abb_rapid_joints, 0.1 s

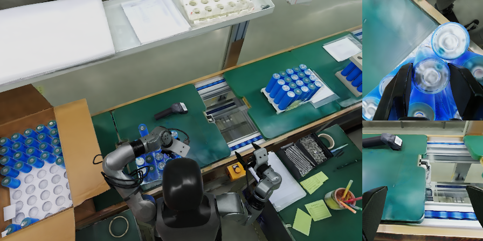R joints -8 -20 -58 -36 6 53 79, 238 -275 156, 88 38 -28, 38 -92 -3, 82. L joints -132 57 -107 -13 -53 20 -61, 240 24 157, -11 -32 -94, -83 55 -9, 37. Camera -89 18 1059, 48 -2 -88, -7 -100 -1
T_ROB_R: MoveAbsJ [-7.7,-19.9,-58.3,-35.9,6.1,52.7,79.0], vmax, fine, tool0;
T_ROB_R: g_MoveTo 81.8;
T_ROB_L: MoveAbsJ [-132.2,56.9,-106.7,-12.8,-53.5,20.4,-60.9], vmax, fine, tool0;
T_ROB_L: g_MoveTo 37.4;

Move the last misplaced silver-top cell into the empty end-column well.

T_ROB_L: MoveAbsJ [-132.1,56.8,-106.7,-13.3,-53.5,20.5,-60.5], vmax, fine, tool0;
T_ROB_L: g_MoveTo 21.8;
